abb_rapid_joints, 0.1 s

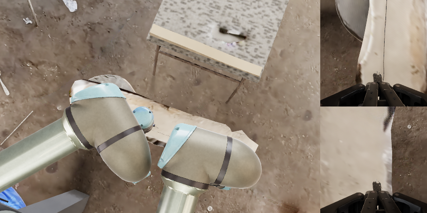R joints 95 -3 99 -185 -91 -87, 469 -107 439, -1 -1 -100, -100 -4 1, 0. L joints 51 -4 97 -183 -91 50, 469 70 440, 0 0 -100, 100 3 0, 1. Camera 362 -41 1922, 14 6 -99, 37 -93 0
T_ROB_R: MoveAbsJ [94.7,-3.5,98.5,-185.2,-90.6,-86.5], vmax, fine, tool0;
T_ROB_R: g_MoveTo 0.3;
T_ROB_L: MoveAbsJ [50.6,-3.7,97.0,-183.4,-90.7,49.7], vmax, fine, tool0;
T_ROB_L: g_MoveTo 0.8;

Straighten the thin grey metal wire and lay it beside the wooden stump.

T_ROB_R: MoveAbsJ [96.5,-3.6,97.2,-183.8,-90.6,-84.7], vmax, fine, tool0;
T_ROB_R: g_MoveTo 0.0;
T_ROB_L: MoveAbsJ [52.4,-3.7,97.4,-183.9,-90.7,51.4], vmax, fine, tool0;
T_ROB_L: g_MoveTo 0.0;
